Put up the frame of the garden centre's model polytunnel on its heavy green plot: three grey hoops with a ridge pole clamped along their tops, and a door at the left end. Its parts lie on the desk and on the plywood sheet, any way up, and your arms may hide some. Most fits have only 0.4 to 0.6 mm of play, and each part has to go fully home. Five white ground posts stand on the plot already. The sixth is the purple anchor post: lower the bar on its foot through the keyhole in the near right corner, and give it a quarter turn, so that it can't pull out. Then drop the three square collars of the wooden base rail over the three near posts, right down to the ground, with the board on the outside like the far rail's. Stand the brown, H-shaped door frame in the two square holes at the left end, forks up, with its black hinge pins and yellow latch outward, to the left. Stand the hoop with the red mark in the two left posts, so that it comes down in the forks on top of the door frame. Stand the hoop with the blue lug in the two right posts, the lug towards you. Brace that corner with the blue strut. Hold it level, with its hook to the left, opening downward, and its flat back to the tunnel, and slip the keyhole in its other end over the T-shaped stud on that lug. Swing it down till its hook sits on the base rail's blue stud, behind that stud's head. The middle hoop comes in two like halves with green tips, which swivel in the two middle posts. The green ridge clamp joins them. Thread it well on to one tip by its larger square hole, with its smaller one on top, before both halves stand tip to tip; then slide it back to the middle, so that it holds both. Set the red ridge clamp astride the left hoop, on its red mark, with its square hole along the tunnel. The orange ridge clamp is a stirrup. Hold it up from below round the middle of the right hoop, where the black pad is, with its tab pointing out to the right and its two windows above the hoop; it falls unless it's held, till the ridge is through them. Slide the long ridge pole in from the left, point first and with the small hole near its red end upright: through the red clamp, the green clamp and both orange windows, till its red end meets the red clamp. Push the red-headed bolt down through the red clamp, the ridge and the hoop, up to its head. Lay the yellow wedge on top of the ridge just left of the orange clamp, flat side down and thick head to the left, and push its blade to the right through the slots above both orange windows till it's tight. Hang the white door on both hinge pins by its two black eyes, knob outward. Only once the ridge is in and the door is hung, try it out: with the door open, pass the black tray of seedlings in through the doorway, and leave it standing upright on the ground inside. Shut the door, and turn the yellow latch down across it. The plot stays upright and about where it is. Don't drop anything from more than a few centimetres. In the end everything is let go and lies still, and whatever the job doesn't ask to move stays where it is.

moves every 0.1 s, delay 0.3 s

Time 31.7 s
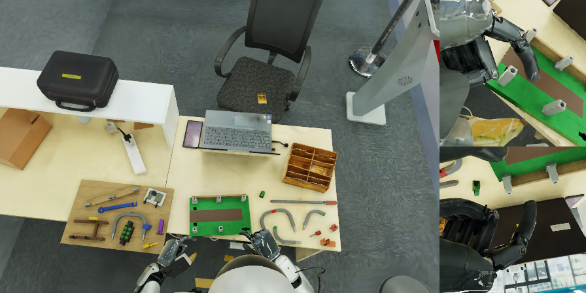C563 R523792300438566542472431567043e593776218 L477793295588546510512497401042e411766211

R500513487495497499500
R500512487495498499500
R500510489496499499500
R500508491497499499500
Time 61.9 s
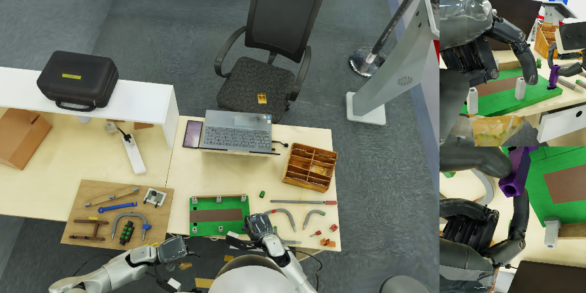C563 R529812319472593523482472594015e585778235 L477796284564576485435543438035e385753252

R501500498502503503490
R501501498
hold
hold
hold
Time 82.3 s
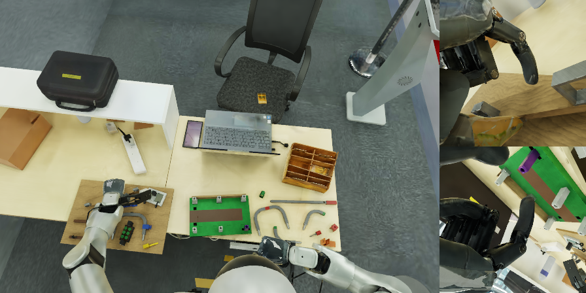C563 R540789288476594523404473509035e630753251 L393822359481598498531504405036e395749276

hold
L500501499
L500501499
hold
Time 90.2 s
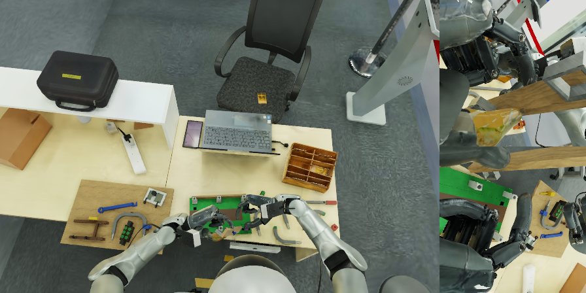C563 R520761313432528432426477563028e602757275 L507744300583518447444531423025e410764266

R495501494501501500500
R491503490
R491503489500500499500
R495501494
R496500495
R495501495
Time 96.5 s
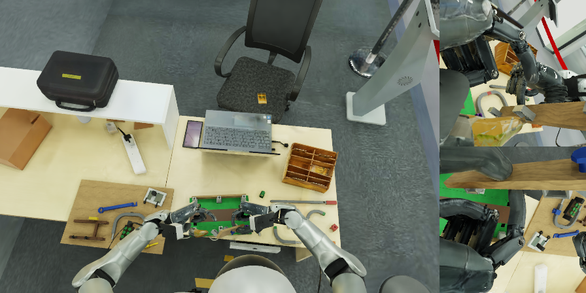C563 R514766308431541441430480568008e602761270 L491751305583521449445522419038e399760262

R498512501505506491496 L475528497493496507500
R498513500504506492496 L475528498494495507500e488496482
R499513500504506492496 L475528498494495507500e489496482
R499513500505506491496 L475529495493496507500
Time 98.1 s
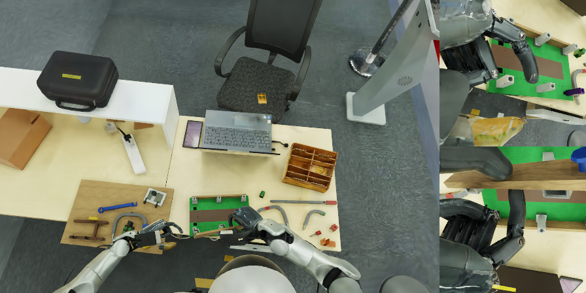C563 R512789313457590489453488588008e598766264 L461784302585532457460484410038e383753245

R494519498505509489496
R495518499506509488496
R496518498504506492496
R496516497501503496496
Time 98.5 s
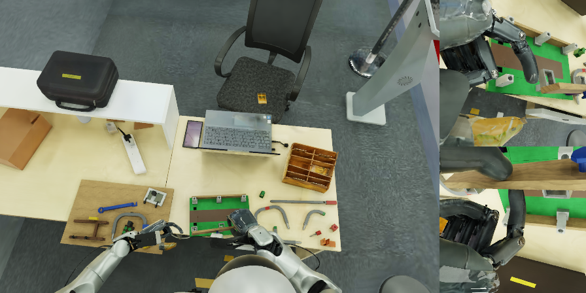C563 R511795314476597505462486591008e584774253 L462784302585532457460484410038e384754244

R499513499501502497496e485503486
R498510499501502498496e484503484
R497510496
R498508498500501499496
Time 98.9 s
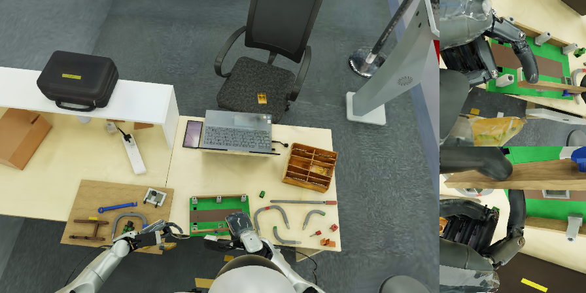C563 R511802315487598512467484593008e576776247 L461784302585532457461484410038e384754244

R499507499501501498496 Le504504497
R499506499e490501490 Le504504496
R499506499501501499496e489501490
R498507497
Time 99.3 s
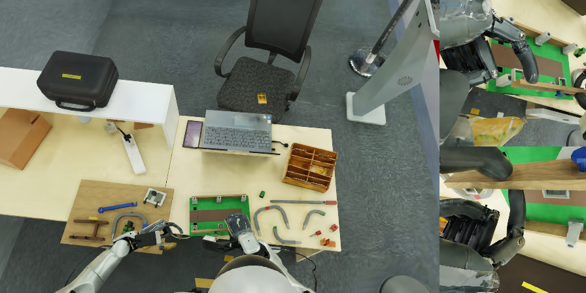C563 R510805315490599513469484594008e572777244 L461784302585532457460484410038e384754244

R499504499
hold
hold
hold
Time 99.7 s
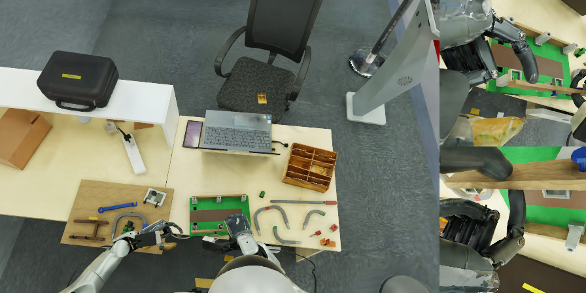C563 R510807315491599515470483594008e570777241 L461784302585532457461484410038e385755243

R499501499500501499496
R499503498
R498505498
R499506499
R499507499
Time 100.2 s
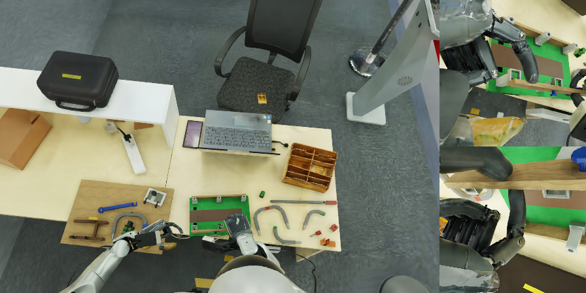C563 R510807315492599515470484594008e569777241 L461784302585532457461484410038e385755243

R500505499
R500505499
R500507499
R500500500
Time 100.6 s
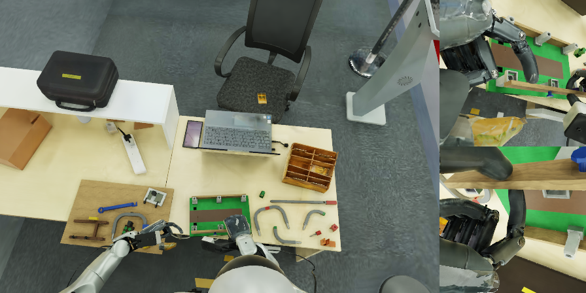C563 R510810315492599515471484594008e569777241 L461784302585532457461484410038e385755243

R500500500
hold
hold
hold
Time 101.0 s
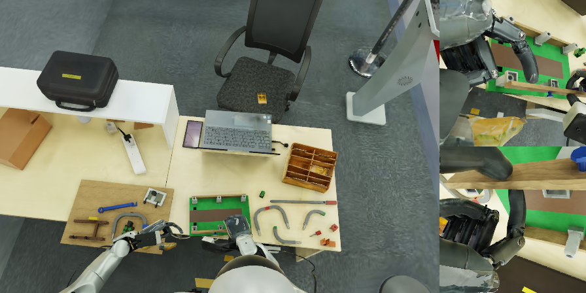C563 R510810315492599515471483594008e569777241 L461784302585532457461484410038e385755243

R500502500
R500505500
R500507500
R500507499
R500506500
R500506500
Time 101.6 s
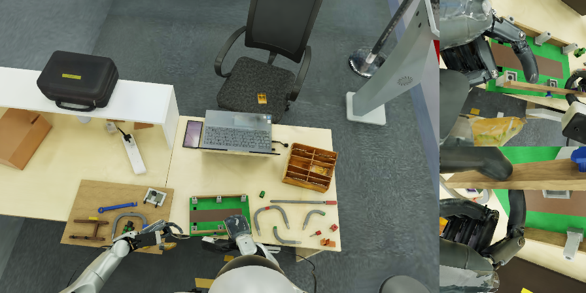C563 R510811315492599515471484594008e569777241 L461784302585532457461484410038e385755243

R500507500
R500506500
R500506500
R500506500
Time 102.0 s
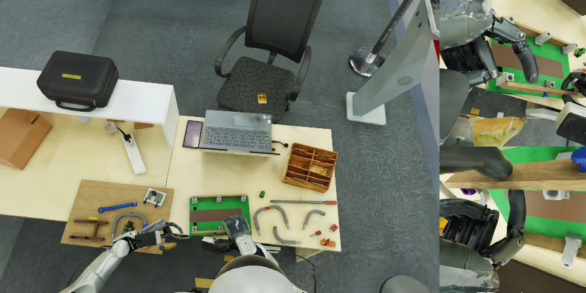C563 R510813315492599514471484594008e569777241 L461784302585532457461484410038e385755243

R500506500
R500505500501500501496
R500505500
R500500500
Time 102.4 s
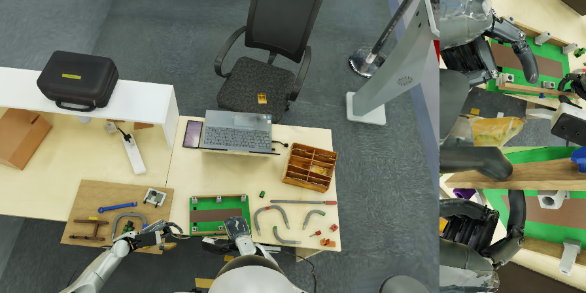C563 R510816315492599514471484594008e569777241 L461784302585532457461484410038e385755243

R500500500
hold
hold
R500503500
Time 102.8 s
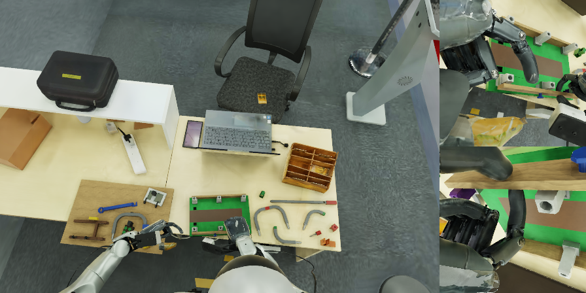C563 R510817315491598515471483594008e569777241 L461784302585532457461484410038e385755243

R500506500
R500506499
R500505500
R500505500
R500506499
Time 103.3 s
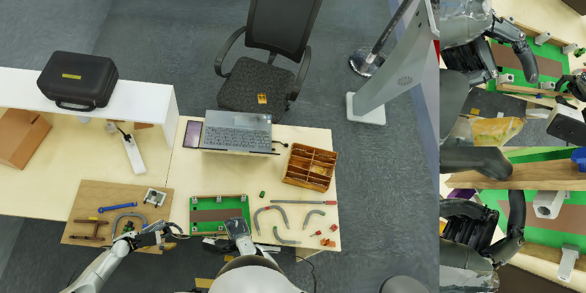C563 R510819315491598515471483594008e569777241 L461784302585532457461484410038e385755243

R500506499499500499496
R500506499
R500504500
R500502500e504500504
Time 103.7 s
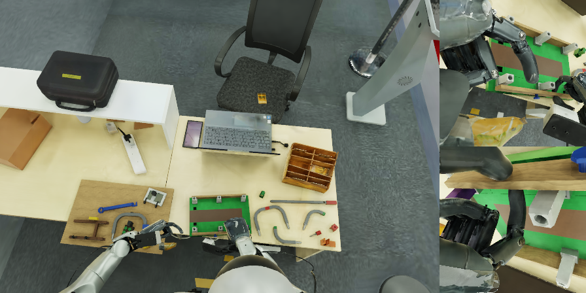C563 R510821315491598515471483594008e569777241 L461784302585532457461484410038e385755243

R500500500
hold
hold
hold
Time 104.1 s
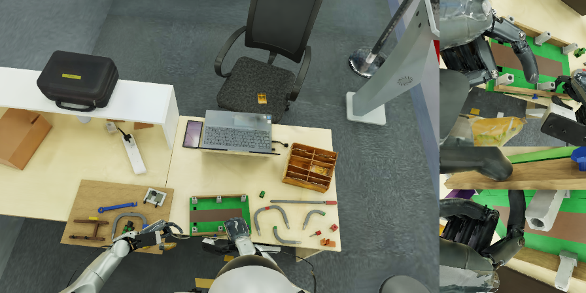C563 R510821315491599514471484594008e569777242 L461784302585532457461484410038e385755243

R500500500500500500520
R500500500500500500520
R500500500500500500512
hold
hold
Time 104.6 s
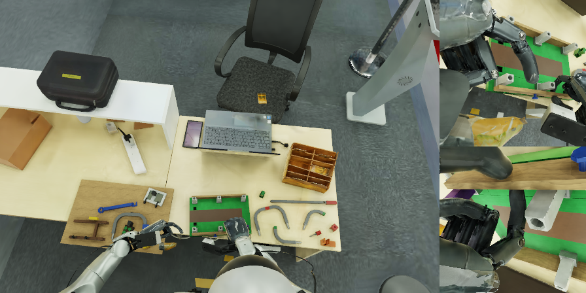C563 R510821315492599514471484594014e569777243 L461784302585532457461484410038e385755243

hold
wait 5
R501488498 L486504501503500507483
R502476496 L472509502505499514483
R501483497 L477507503503499511493
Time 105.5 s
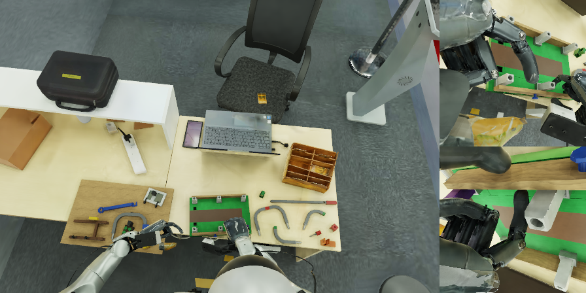C563 R510821315492599514471484594019e570777243 L461784302585532457461484410039e384754243

R499484494500499502519 L477507501503499512500
R498478491500497503519 L470509502505499515500
R498483494500498502510 L477506502504499511500
R493487489500494504500e501501491 L477507502504499511500
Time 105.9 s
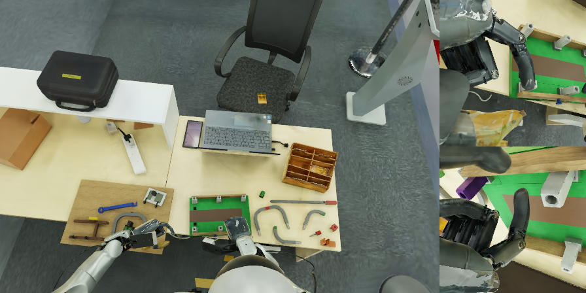C563 R510814314491599514471484594024e571777242 L454787303579546460464482408025e380750243

R487484482500489508500e504502489 L470509502505499515500
R491489487500493506500 L477506502503499511500
R492490487500492505500 L477506501504499511500
R486485482500488507500 L470509502505499515500
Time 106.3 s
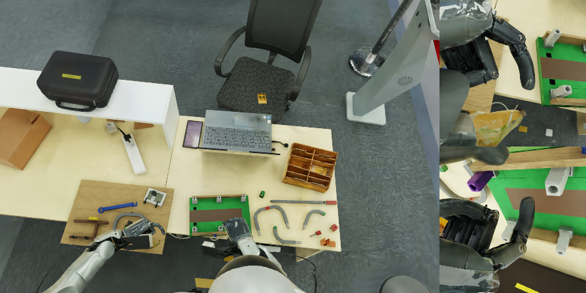C563 R508806310484598514464481591035e572777239 L443790304570562465469482407025e375744242

R491489487500492505500 L477507501503499511500
R491489487500493506500 L478506501504499511500
R487485482500489508500 L471509502505499516500
R491489487500492505500 L478506502503499511500
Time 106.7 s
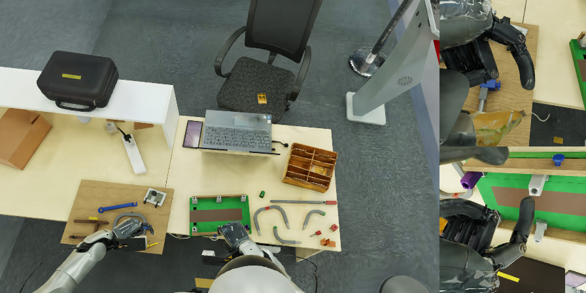C563 R503801304474596511454477586035e575778238 L433793305559575469473482405025e371737241

R491489488500492505500 L478506501503499511500
R486483484500489508500 L470509502505499515500
R491488489500493505500 L478505501504500510500
R498496497 L478506501504500511500
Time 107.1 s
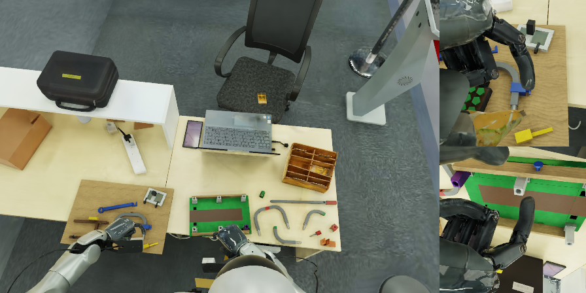C563 R499796298464593507446473580035e577778237 L424796305545586475478483404025e369732240

L470509503505499515500
L478506502503499511500
L478506501503499511500
L471508502505499515500
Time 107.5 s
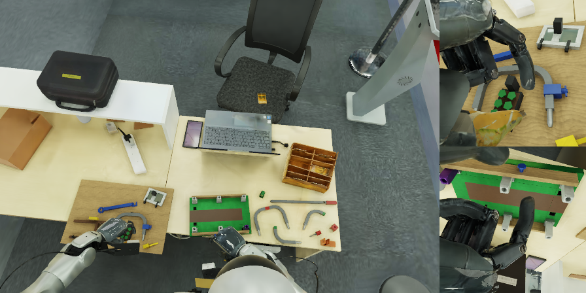C563 R496792295459591504441470575035e578778238 L413800306529594481482486403025e367728240

L479506501503499510500
L478507501503499510500e499499496
L470510502505499515500
L480508500503499510500
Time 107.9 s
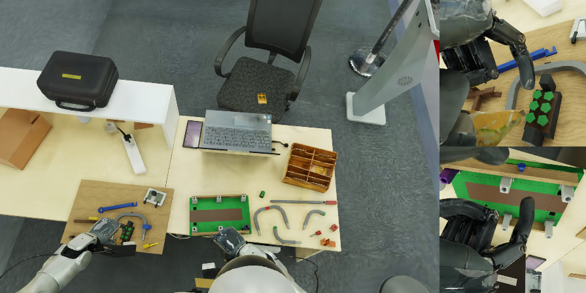C563 R496792295459591504441470575035e578778238 L403803307512598487486488402025e366724240

L481507500503499510500
L471509502505499515500
L479507500503499510500
L480506501503499510500
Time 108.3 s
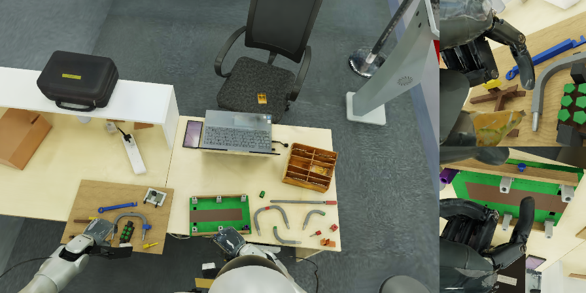C563 R496792295459591504441470575035e578778238 L394806308495600492489492401025e366724239

L475508503505499513500
L480507501504499510500
L487509501502499506500
L489511501501500504500
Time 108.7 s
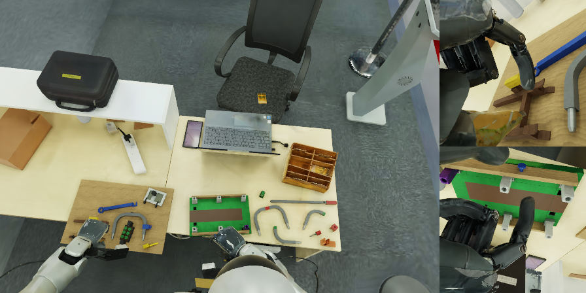C563 R496792295459591504441470575035e578778238 L383809309477597498492496400025e366724238

L491510502501500503500
L493508502502500502500
L495506502502500501500
L497505502501500501500
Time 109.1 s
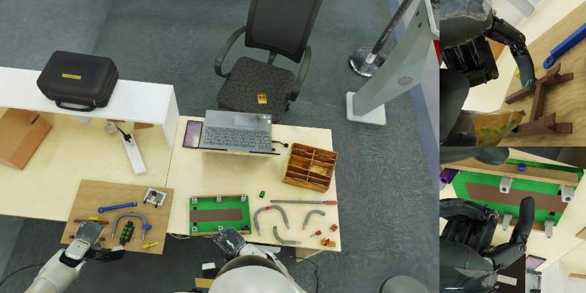C563 R496792295459591504441470575035e578778238 L377813309467594500493498400025e367727237

L498504502
L498503502501500501500
L497503502
L497503502501500502500
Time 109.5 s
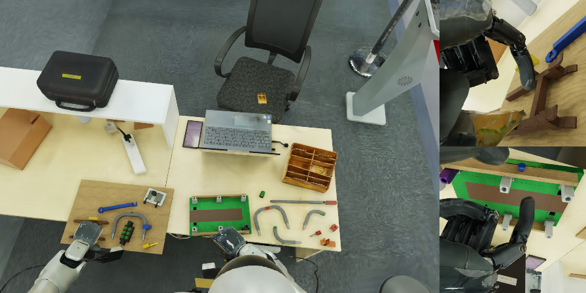C563 R496792295459591504441470575035e578778238 L374816309465594501493499400025e368730237

L498503501
L499501501
hold
L501499502
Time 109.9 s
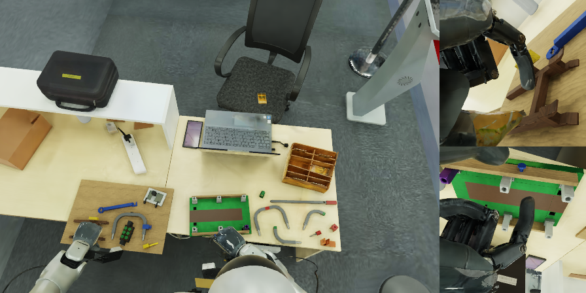C563 R496792295459591504441470575035e578778238 L373817309463593502493500400025e368731237

L501499502
hold
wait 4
L499502500
L499505500
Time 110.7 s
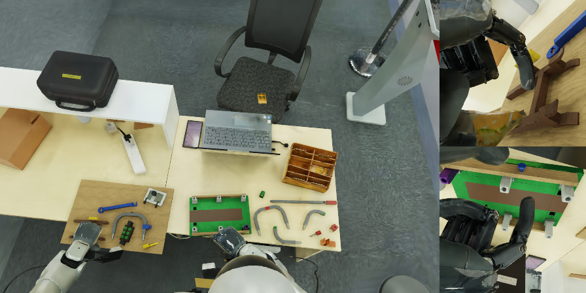C563 R496792295459591504441470575036e578778238 L372817310462593502493500400025e368732237

L499506500
L499505501
L498505501
L499505501
L499505501
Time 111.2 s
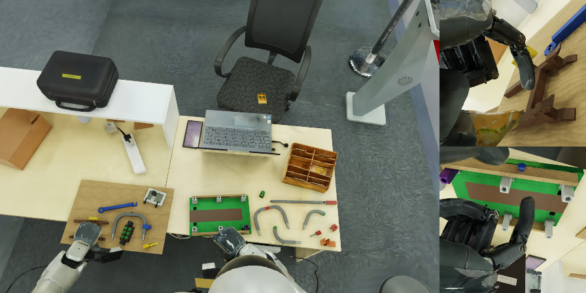C563 R496792295459591504441470575036e578778238 L372819309462593502493500400025e369733237

L499505501
L498505500
L499505500
L499505501
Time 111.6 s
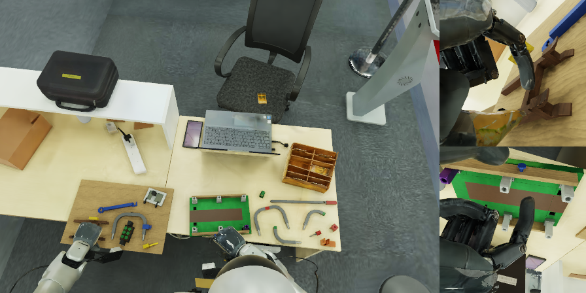C563 R496792295459591504441470575036e578778238 L371821310462593502493500400025e370735237

L499505501
L498505501
L498505501
L499505501
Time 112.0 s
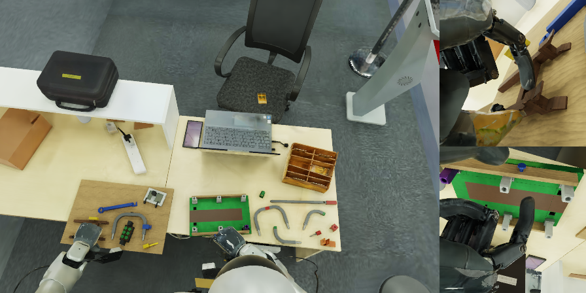C563 R496792295459591504441470575036e578778238 L370823310462593502493500400025e371737238

L499504500
L499502500
hold
hold
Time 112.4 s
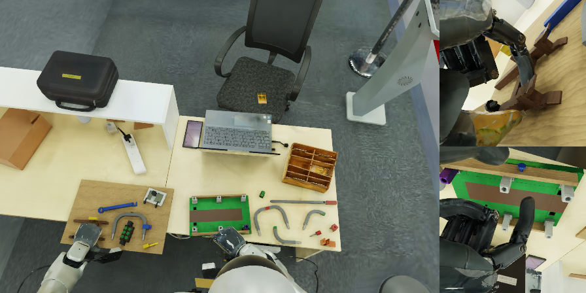C563 R496792295459591504441470575036e578778238 L370825310462593502493500400025e372739238

hold
L500500500501500500477
L500500500501500500477
L500501499500499500494
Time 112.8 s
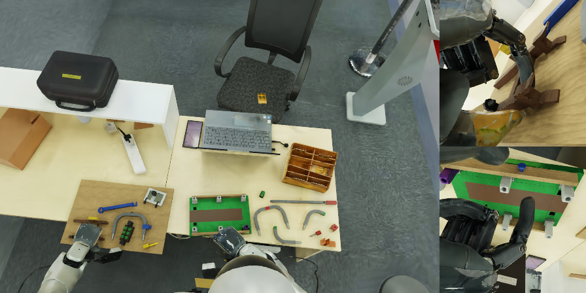C563 R496792295459591504441470575036e578778238 L369826310463593502493500400025e372739238

L499501499499499500494
L500501499499500500494
hold
hold
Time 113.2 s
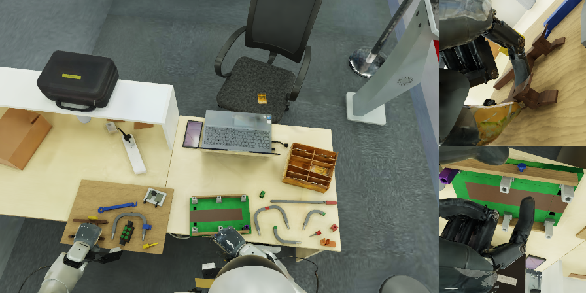C563 R496792295459591504441470575036e578778238 L370826310463593503493501400010e372739238

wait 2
L499478499
L499455499
L495466499
L495491496
L498500498
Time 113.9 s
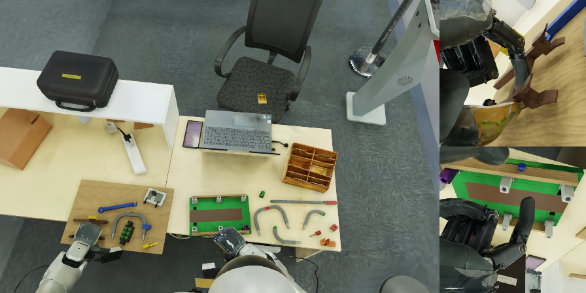C563 R496792295459591504441470575036e578778238 L371820310464593503494500400010e371736238

hold
hold
L512492502501499495494
L525485504501499489494
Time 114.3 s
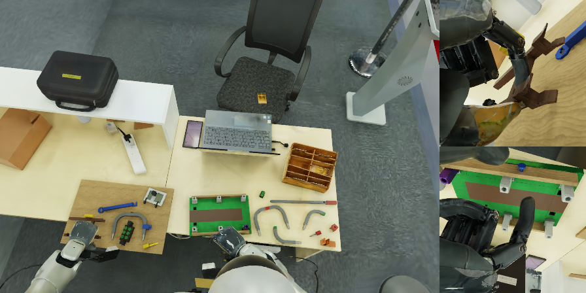C563 R496792295459591504441470575036e578778238 L370815310463593502493500400010e367729237

L529482504500499488494
L517489502500500493494
L517489502500500493494
L526485504500499489494
L530483505500500488494
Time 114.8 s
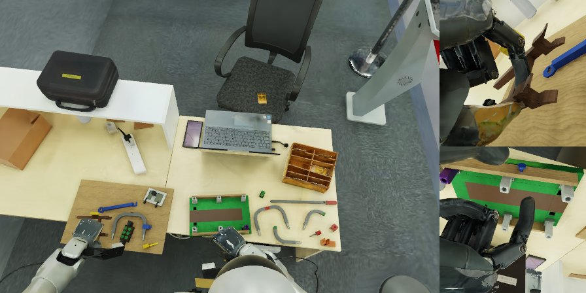C563 R496792295459591504441470575036e578778238 L379810311476597502495501400010e366726238

L530485504500500488494
L531486505500500487494
L530487504500500487494
L532487506500499487494
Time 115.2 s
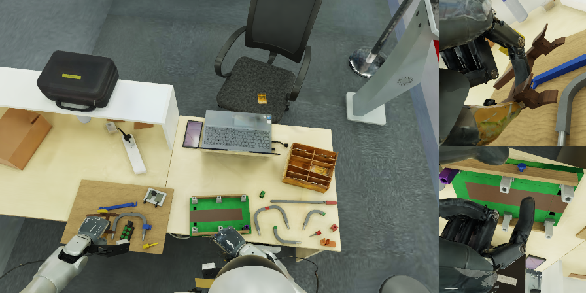C563 R496792295459591504441470575036e578778238 L390804313491600502496502400010e366724238

L533487506500499487494
L531487507501499487494
L532488506501499487494
L534489506501499486494
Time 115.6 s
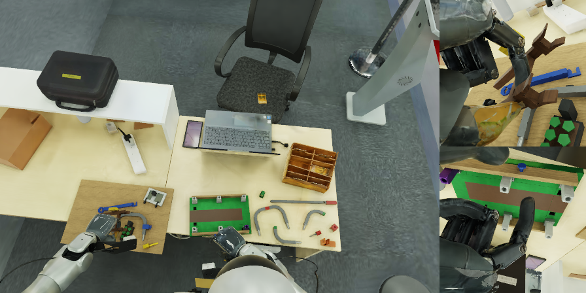C563 R496792295459591504441470575036e578778238 L402799314510600501497501400010e366726238

L532489506501499487494
L532490506500499487494
L534491507500499486494
L532491506501499487494
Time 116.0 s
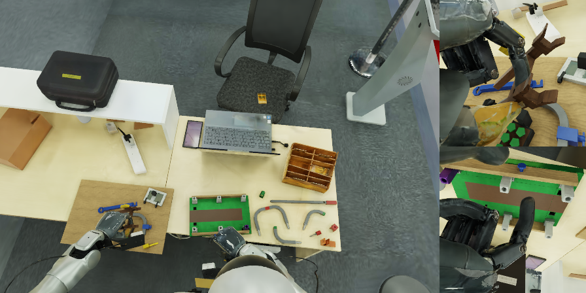C563 R496792295459591504441470575036e578778238 L415795316528596501498502400010e368732238

L533491506501499486494
L535492506500499485494
L532493506500499487494
L532493506501499487494
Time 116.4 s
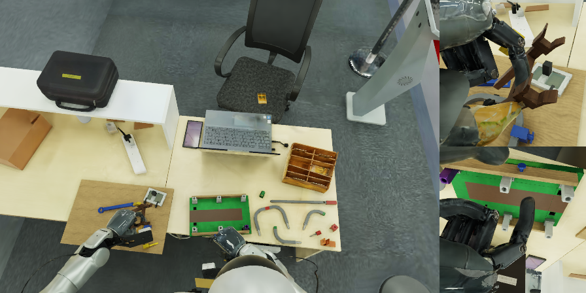C563 R496792295459591504441470575036e578778238 L428791318545589502500502400010e372739238

L535494506501499485494
L532494506500499486494
L532494507500499487494
L535495507501499486494
